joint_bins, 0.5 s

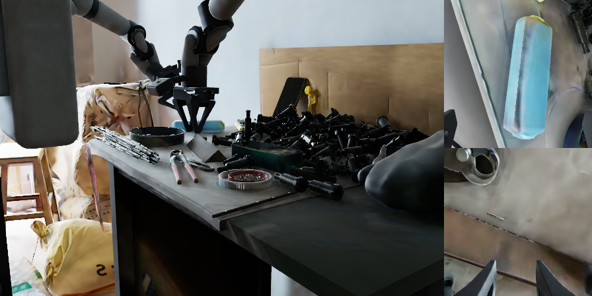R joints -63 17 -87 -93 -36 -20 -66, 323 65 59, -3 -1 -100, -9 100 0, 28. L joints -37 58 -36 -60 53 37 -64, 471 383 88, 30 -68 -67, -34 -73 59, 89. Camera -178 -750 210, 57 80 -20, 82 -58 0

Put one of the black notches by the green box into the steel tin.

116 171 117 109 111 106 154 80 128 128 128 128 128 128 128 253
